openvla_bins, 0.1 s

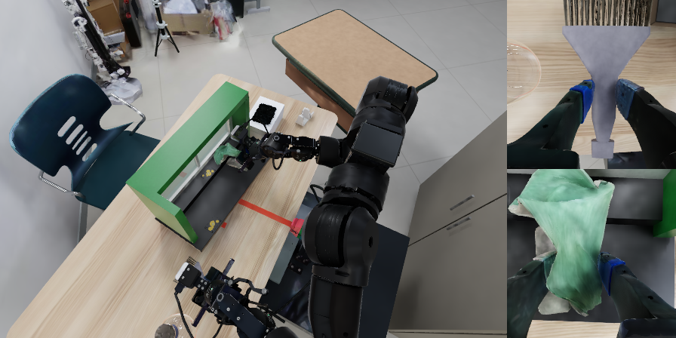R -45 -45 952, -54 10 83, 51 -75 43, 30. L -128 302 728, -41 18 89, 50 -78 38, 20. Camera 902, 0 -50 -87

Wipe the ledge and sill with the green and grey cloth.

121 137 123 128 125 122 0 128 128 128 128 128 128 13
